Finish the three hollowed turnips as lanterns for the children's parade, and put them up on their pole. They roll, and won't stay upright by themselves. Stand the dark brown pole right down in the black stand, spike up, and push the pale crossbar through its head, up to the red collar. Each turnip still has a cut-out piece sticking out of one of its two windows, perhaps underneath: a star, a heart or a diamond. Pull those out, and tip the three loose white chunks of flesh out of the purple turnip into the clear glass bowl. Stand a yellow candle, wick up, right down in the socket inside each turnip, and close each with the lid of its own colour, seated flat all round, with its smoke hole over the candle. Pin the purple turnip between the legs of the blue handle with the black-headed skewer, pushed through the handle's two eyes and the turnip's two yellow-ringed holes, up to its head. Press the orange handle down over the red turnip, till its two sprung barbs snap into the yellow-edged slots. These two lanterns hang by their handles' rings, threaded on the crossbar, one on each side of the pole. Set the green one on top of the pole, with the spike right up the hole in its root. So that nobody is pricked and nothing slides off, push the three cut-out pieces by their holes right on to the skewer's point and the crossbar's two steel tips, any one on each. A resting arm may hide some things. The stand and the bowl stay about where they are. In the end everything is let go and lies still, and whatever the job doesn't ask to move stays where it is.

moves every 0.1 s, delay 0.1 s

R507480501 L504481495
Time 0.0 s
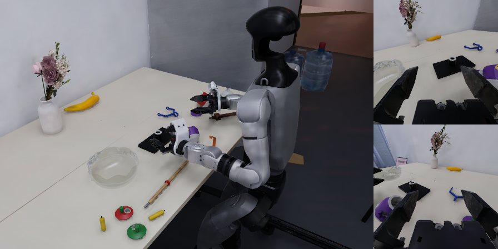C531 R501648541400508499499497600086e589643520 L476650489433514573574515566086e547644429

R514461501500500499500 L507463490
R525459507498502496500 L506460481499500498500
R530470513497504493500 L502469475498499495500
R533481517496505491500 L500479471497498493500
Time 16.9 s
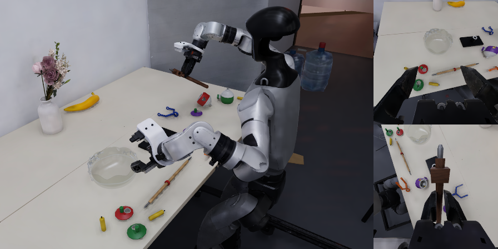C531 R494617538455582463440504580013e556586546 L471627425446564555568494573086e537610400

R476475483493512520490
R478477484494513519490
R479478483495514519490
R481481482495514519490
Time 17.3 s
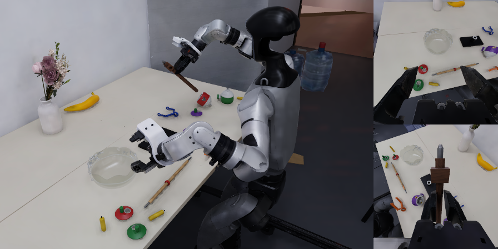C531 R486611534433567468454497589013e557590548 L471627425446564555568494573086e537610400

R483483482496514519490
R485484483496515519490
R486485484497516518490
R488488485497516518490
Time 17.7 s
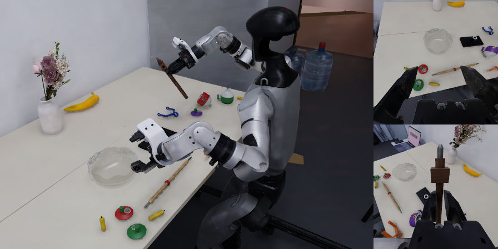C531 R479609528416551480473493596013e554601547 L471627425446564555568494573086e537610400

R489490486498517518490
R491493487499516516490 L500504515501505501500
R492493487499514515490 L499508529502509502500
R493495490500512512490 L500509535503511503500
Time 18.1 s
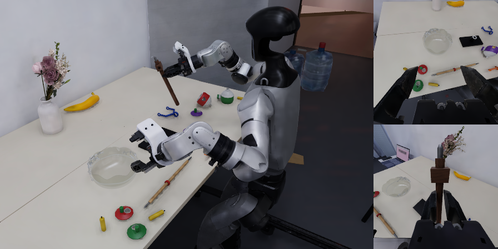C531 R476609524406535498495492600013e551613541 L471627427447563557570494571086e536611400

R493499490500512512490 L501511537503512502500
R493502489501513512490 L501512539503513502500
R494503488501511511490 L501511536502513502500
R495503488501511511490 L502512537502513502500
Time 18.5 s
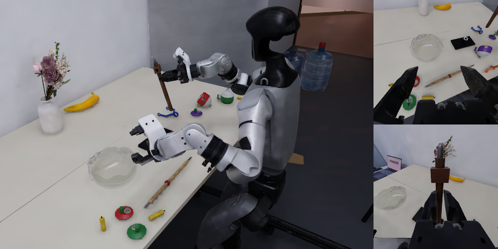C531 R473611520404523512511494599013e550621535 L470630440454559566579494561086e533615402

R495505487501512512490 L502512539502513503500
R495505486501511511490 L502510537503513503500
R495506486501512511490 L502511538503513502500
R495509486501512511490 L501511537503512502500
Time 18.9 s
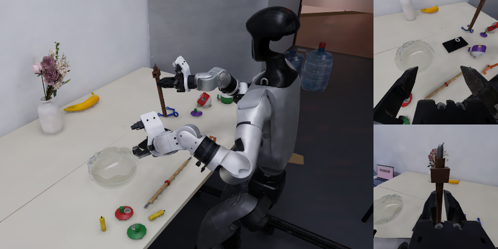C531 R472614517404512527527496596013e549627528 L470634453462556574588496548086e528618405

R496509485501511510490 L500511534502511502500
R498503489502507508490 L501508521501507502500
R499504491502503505490 L501507518501506501500
R499506492501502504490 L500505517501506502500
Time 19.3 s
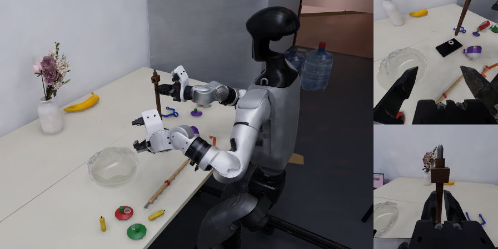C531 R470617515408504540539499592013e549631521 L471637463470553579593496538086e524620408

R499507490500501504490 L499503518502506502500
R499504490500500504490 L500504515501505502500
R499503491501500503490 L500502513501504501500
R499502490 L500501512501504501500
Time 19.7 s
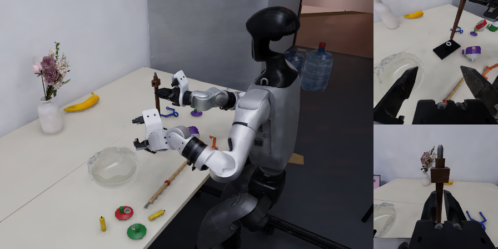C531 R470621514410501543543499590013e550633519 L471639468474552581595497532086e522621409

R499502490500499503490 L500501511502504501500
R499502491 L500501511502504502500
R499502491500499503490 L500501511501503502500
R500500490 L500499509501503502500
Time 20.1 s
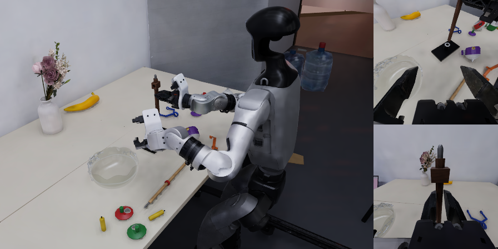C531 R470623514411500545545500589013e550633518 L470640471477551583596497529086e520622411

R500498490 L500499506
R500496491 L500498504
R500497491 L500497503
R500497491 L500496503
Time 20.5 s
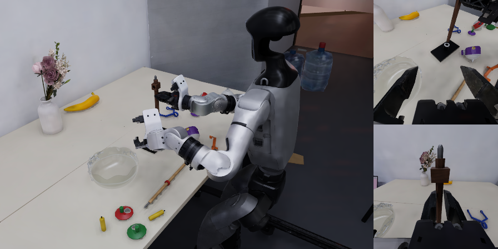C531 R470623514411499545545500589013e550634518 L470640472477551583596498527086e520622411

R500497491 L500496503
R499496491 L500497503
R499496491 L500496503
R499497494 L499496503
R500497494 L499497503
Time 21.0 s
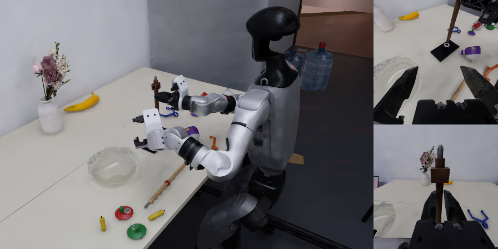C531 R470623513411499545545500589014e550634517 L470640472478551583596498527086e520622411

R500497494 L500497503
R500497495 L500497503
R500497495 L500496503
R500497495 L500496503
R500497495 L500496503
R500497495 L500497503
R500497496 L500496503
R500497496 L500497503
R500497496 L500497503
R500497496 L500497503
R500497496 L500498503
R499498497 L501498503
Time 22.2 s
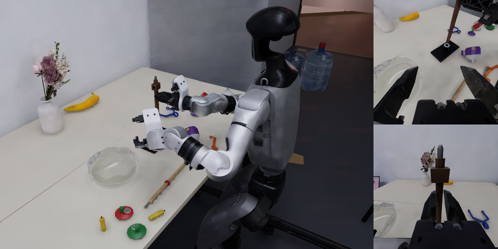C531 R470623513410499544544500590014e550634517 L470640472477551583596498527086e520622412

R499498497 L501498502
R500498497 L501498502
R500498498 L501498502
R500498498 L500497503
R500501498 L500497503
R500505498 L500498502
R500507498 L501499502
R500507499 L501499501
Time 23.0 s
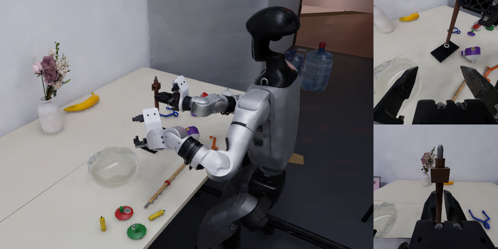C531 R470623512410498544544501590014e551634517 L470640472478551583596498527086e520622412

R500504498
R500502498
L500498502
L500498502
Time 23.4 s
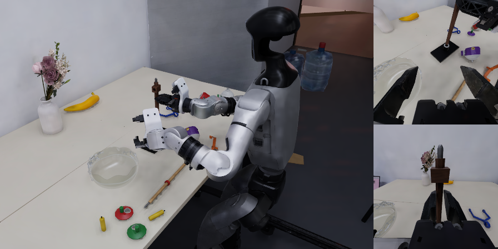C531 R470625512410498544544501590014e551634517 L470640472478551583596498527086e520622412

hold
hold
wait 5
R500500500500500499508
R500501500
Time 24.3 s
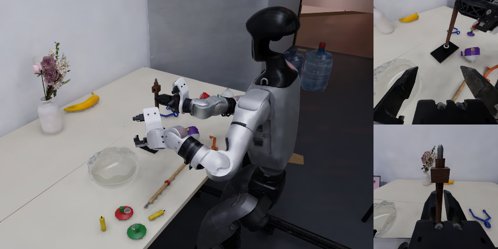C531 R470625512410498544544500590014e551634517 L470639473478550584596499526086e520622412

R500502500
R500502500
R500502500
R500502500
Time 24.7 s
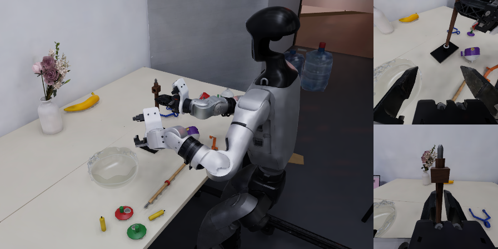C531 R470626512410499544544500590014e551635517 L470639473478550584596499526086e520622412

R500502499
R500503499
R500502500
R500502500
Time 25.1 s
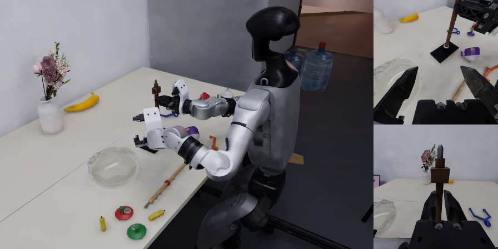C531 R470626512410499544544500590014e552635517 L470639473478550584596499526086e520622412

R500502500
R500503500
R500505500
R499507500
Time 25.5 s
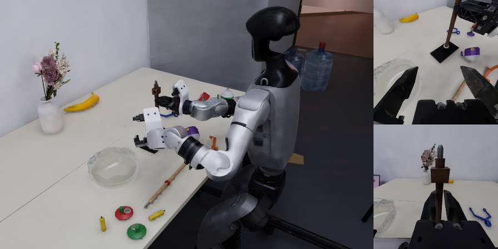C531 R470627512410499544544500590014e552635516 L470639473478550584596499526086e520622412

R499507500
R500507500
R500507499
R500506499
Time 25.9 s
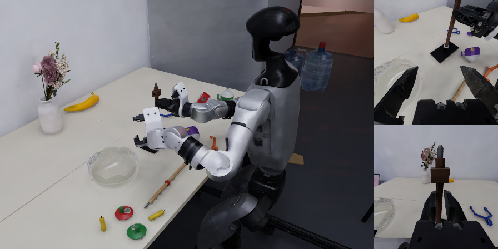C531 R470630512410499544544500590014e552635516 L470639473478550584596499526086e520622412

R499507500
R499507500
R500507500
R500507499
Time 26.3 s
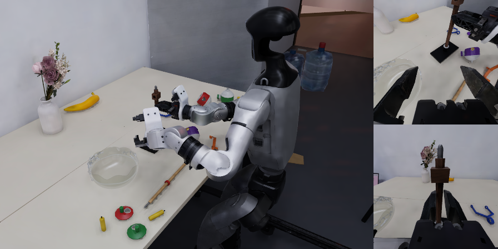C531 R470632512410499544544500590014e553636515 L470639473478550584596499526086e520622412

R500507499500501500500
R499506500
R499507500
R500508500
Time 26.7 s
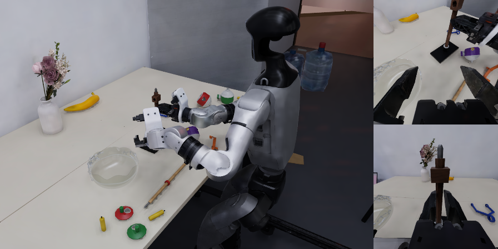C531 R470635512411499545545500589014e553636514 L470639473478550584596499526086e520622412

R500507499
R500503499
R500502499
R500502499
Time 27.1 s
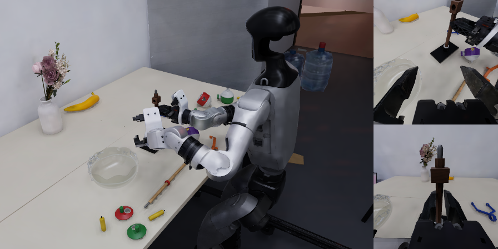C531 R470636512411499545545501589014e553637514 L470639473478550584596499526086e520622412

R500502499
R500502499
R500502499
R500502499
R500502499
R500502499
R500502500
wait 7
R501500500499500499490
R501498500
R501498500499500499516
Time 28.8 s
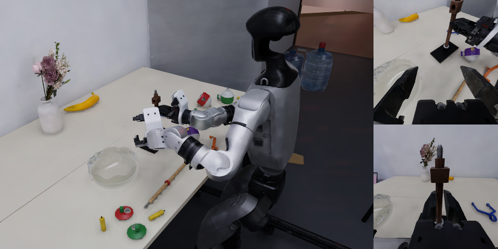C531 R470636512410499544544500590013e553637514 L470639473478550584596499526086e520622412

R501498501499500500517
R501497501499501501512
R500494501
R500494501
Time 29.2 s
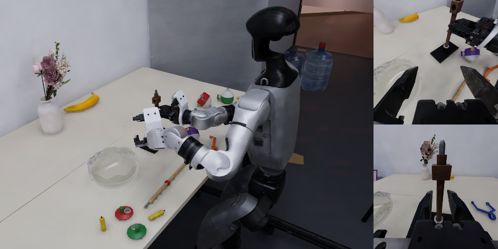C531 R470637512410501544544499590029e554637514 L470639473478550584596499526086e520622412

R500494501
R500494501
R508494497
R515494493
R521493490500500503500 L501506491494505500491
R522491490501500504500 L502511482488510501491
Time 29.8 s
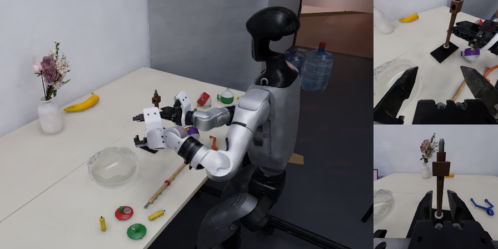C531 R473638510410503544544500590029e556638514 L471640473479551583597499526084e519621411

R514490494501500504500 L502516474484513502486
R506490497500501504500 L503518472484514502490
R501492501500501503500 L503519471483515502485
R501493502500501503500 L503518471483515503490
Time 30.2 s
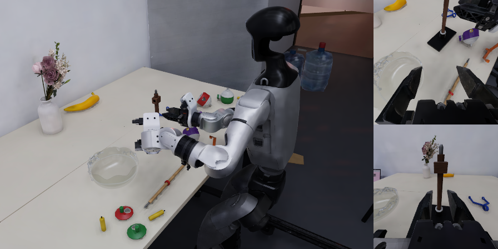C531 R478637508410502543543500590029e559640514 L472644465490565576599504510067e518616410

R500493501 L503518471483515503486
R500494501 L503517472483515503490
R501494502 L502517471483515502485
R501494502 L502517470482515502489
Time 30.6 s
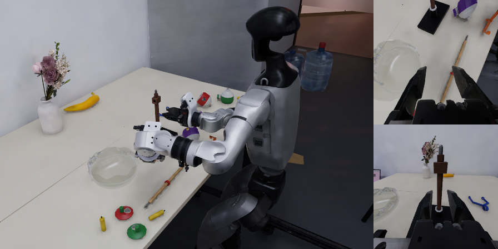C531 R478637508410502543543500590029e559640514 L473650456500578562599507490049e516613410

R501493502 L503518470482514502485
R501493502500501503500 L503518469482514502490
R500493502 L503516471484514502494e495488501
R500494502 L502513474486512502500e495488501
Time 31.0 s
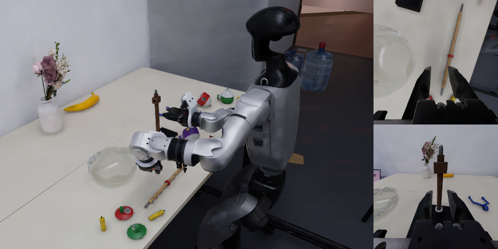C531 R478637508410502543543500590029e559640514 L474656446508589544595506471032e515611410

R500494502 L502511479488509501500
R501494502 L502508488493505500500
R500494502 L500505488494504501500
R500493502 L500505488494504501500
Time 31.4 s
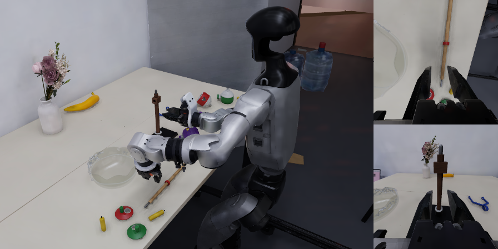C531 R478637508410502543543500590029e559640515 L475660441511594532591503460031e513608411

R500493502 L500504487494504501500
R500493502 L500504488494504501500e498491500
R501493502500502503500 L500504488494504501500e498491500
R500493502 L500504489495503501500
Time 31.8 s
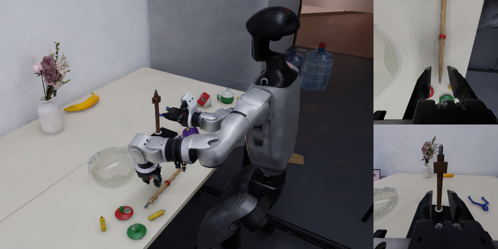C531 R478637508410502543543499590029e559640514 L476661437511596525589502454031e513607411

R500494501 L501505491496502500500
R500495501 L499502492497501500500
R500495501 L499500495
R500495501 L499500496
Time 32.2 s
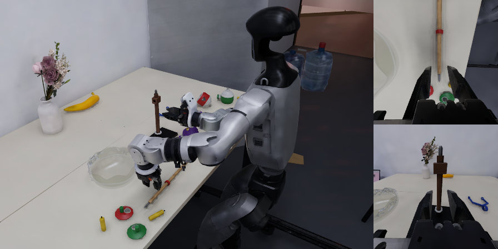C531 R478637508410501544544500590029e559640514 L476662436512597521587500451031e513606411

R500495501 L500500497
R500495501 L499500497
R500495501 L499500497
R500496501 L499500497
R500497500 L499500497
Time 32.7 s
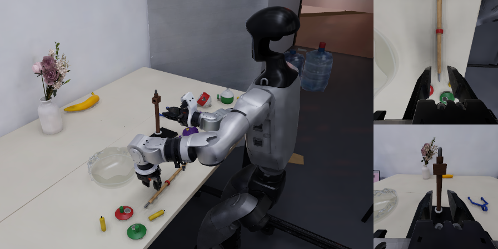C531 R478636508410500544544500590029e559640514 L476662436512597521587500451031e513606411

R500498500 L499500497
L499500497
L500500497
L500500498
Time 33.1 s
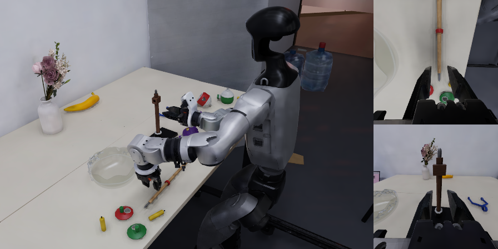C531 R478636508410500545545500590029e559640514 L476662435512597521587500451031e513606411

L500500498
L499500497
L499500497
L499500497
L500500497
L499500497
L499500497
L499499497
L500500497
L500500497
L499500497
L499499497
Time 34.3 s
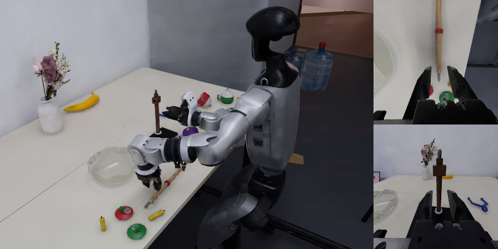C531 R478636508411499545545501589029e559640514 L476663435512597521587500451031e513607411

L499499497
L500500497
L499500497
L500508498
L501514500
L501516500
L500513499
L500511498
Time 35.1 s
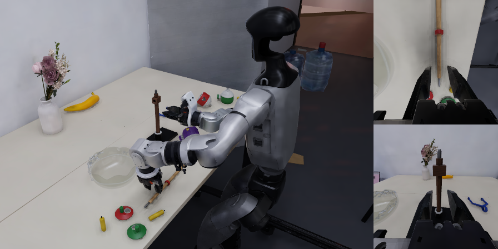C531 R478636508411499545545501589029e559640514 L477667437513597521587500450031e512609412

L500510498
L500509498
L500509498
L499508498
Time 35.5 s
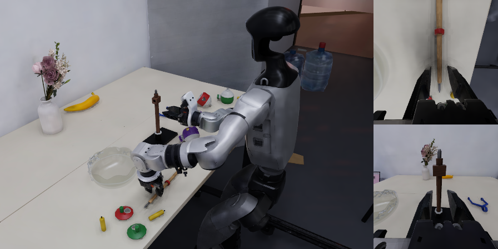C531 R478636508411499545545501589029e559640514 L477670437512597521587500450031e512611412

L499507498
L499504497
L500502497
L499501498
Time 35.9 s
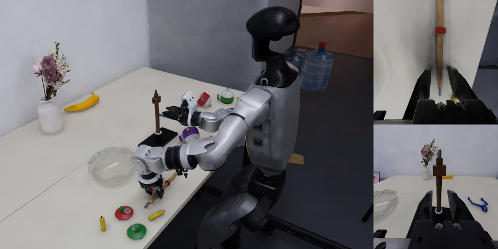C531 R478636508411499545545501589029e559640514 L477672437512597521587500451031e512612413

L499500497
L500500497
L500500497
L500500497
L499500497
L499500497
L499500497
L500500497
L500500497
L500500497
L500500497
L500500497
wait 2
L500500499499500500469
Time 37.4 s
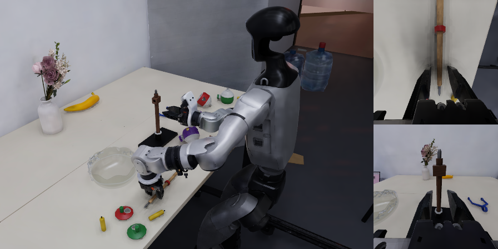C531 R478636508411499545545501589029e559640514 L477672437512597520587500451031e512612413

L500500500499500500469
L500500500499500500483
L500500500500500500492
L500500500500500500492
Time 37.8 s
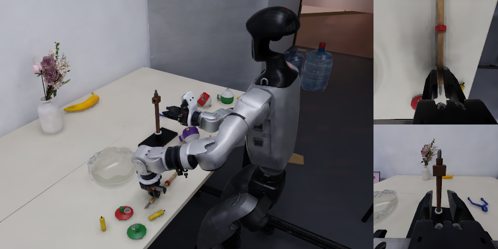C531 R478636508411499545545501589029e559640515 L477672437512597520587499451009e512612413

L500500500500500500492
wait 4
R499501502500492500500 L500492500
R498502503500485499500 L500484500
R498502504499480499500 L499479501
R498501502498480499500 L498481502
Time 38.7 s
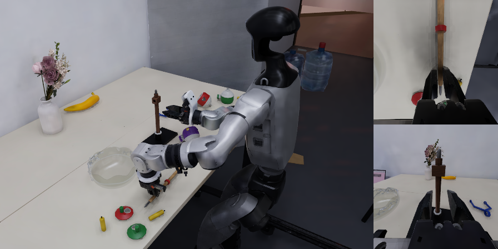C531 R478636509406499535535499594029e561639519 L477669436512597519588499452009e513610412

R499500501498486500500 L498487502
R499499502498485500500 L499493502
R498499504498482500500 L499496502
R499499508499480500505 L499497502
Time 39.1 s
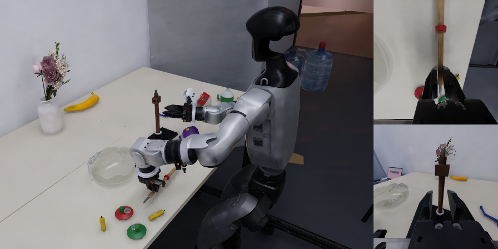C531 R477637509401500514514499599029e564638526 L477665436512597520588499452009e513608411

R498498505498480500505 L499498502
R498499507498480500500 L499498502
R498500509498480499500 L499498501
R499499510499480499500 L499499501e498494501
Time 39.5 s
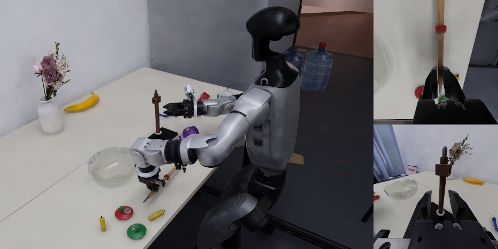C531 R477637510401500488488499599033e566634533 L477665436512597520588499452009e513607411

R499498511499481500500 L499498502e498493501
R499498510498489500500
R499498510498496500500 L501501501
R499498508
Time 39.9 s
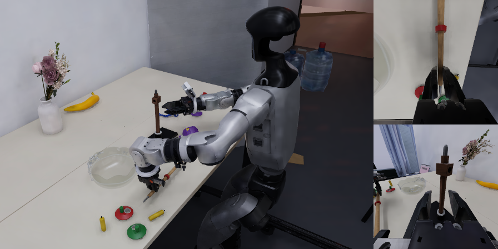C531 R477637511405501467467499595033e566631537 L477665436512597520588499452009e512606411

R498497509 L499499502
R498497509 L499499502
R499497508 L499499502
R499497508 L499499501
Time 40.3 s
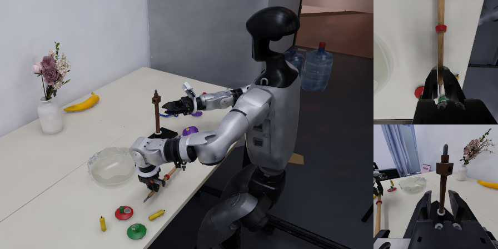C531 R477637511406501466466499594033e566631537 L477665436512597520587499452009e512606411

R499497508 L499499501
R499497508
R499497508
R499498506
R499498504
R499499503
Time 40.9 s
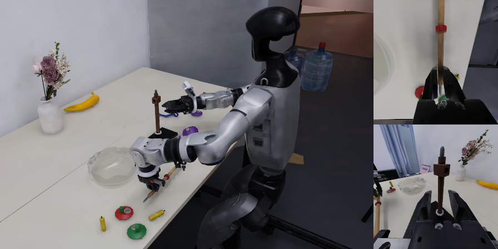C531 R477636512405500467467500595033e566631537 L477665436512597520587499452009e512606411

R499500502
R499500502
R500500502
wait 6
R493500498
R488500497
R486502498
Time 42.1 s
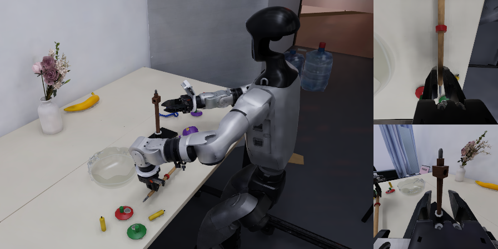C531 R476636512405500468468500595033e565631537 L476665436512597520587499451009e512606411

R490504499500501499500
R492503498
R492502498
R491501498
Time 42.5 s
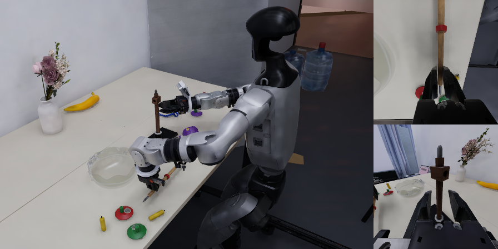C531 R472636511405500469469501595033e561630535 L476665436512597520587499451009e512606411

R491501497
R492501497
R495501498
R497501499
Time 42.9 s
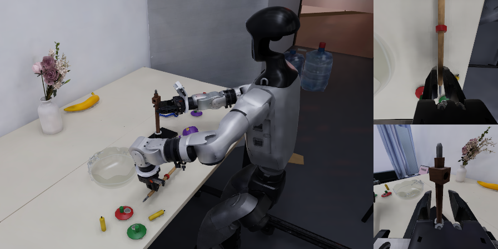C531 R469636511405500469469502595033e559630534 L476665436512597520587499451009e512606411

hold
R499500498
R500500498
R500500498
